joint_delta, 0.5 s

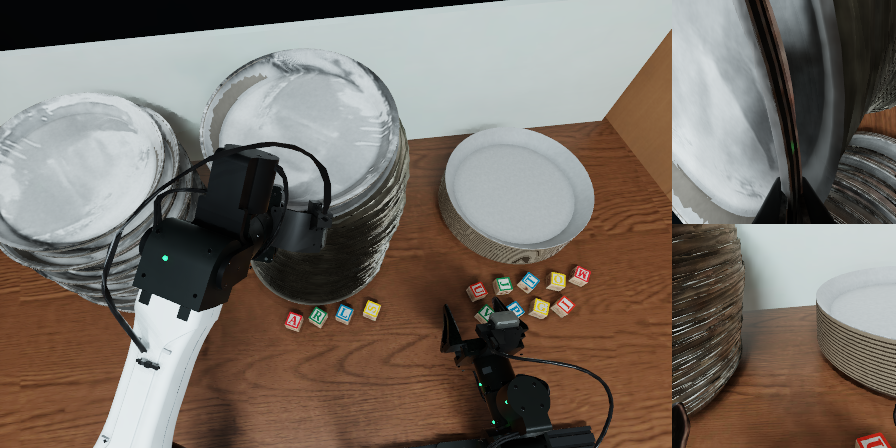R joints 2 0 0 -4 -2 5, 243 -235 176, 99 6 -8, 6 -100 -6, 92. L joints -29 98 126 -77 -11 84, 371 92 380, 66 -12 -74, -70 25 -66, 6. Camera 54 11 912, 46 -3 -89, -10 -99 -2

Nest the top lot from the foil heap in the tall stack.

L492486461522495495513
